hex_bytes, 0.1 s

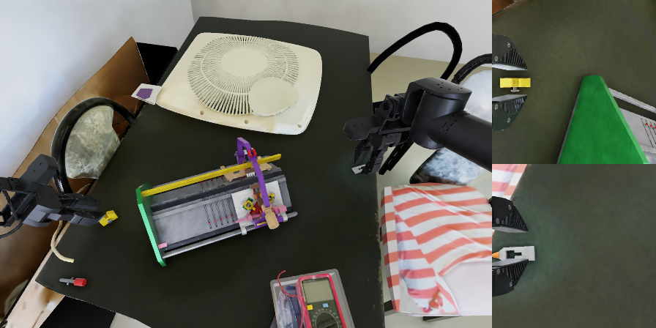R 363 706 492, -2 100 -4, -23 4 97, 35. L -400 678 326, 39 86 32, 62 0 -78, 33. Camera 750, 0 82 58, 100 0 0

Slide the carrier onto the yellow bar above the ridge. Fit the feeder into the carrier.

7E381180B7F37D87D6A967F77FF801800800800B34
